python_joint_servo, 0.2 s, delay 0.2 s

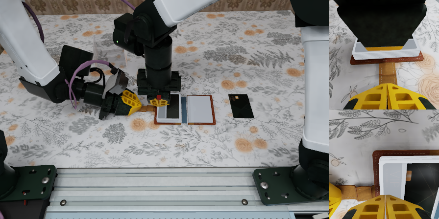R joints 50 114 76 -49 1 56, 215 -8 27, 3 3 -100, -3 -100 -3, 0. L joints -28 114 25 43 59 45, 216 53 13, -3 -93 -37, -100 5 -4, 0. Camera -161 -33 457, 63 2 -77, 0 -100 -2
right.servo_j([0.877, 1.995, 1.328, -0.862, 0.022, 0.984])
right.gripper.move(0.000)
left.servo_j([-0.483, 1.989, 0.437, 0.748, 1.035, 0.777])
left.gripper.move(0.000)

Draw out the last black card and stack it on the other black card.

right.servo_j([0.837, 1.934, 1.210, -0.843, 0.015, 0.935])
left.servo_j([-0.484, 1.980, 0.424, 0.694, 1.006, 0.778])
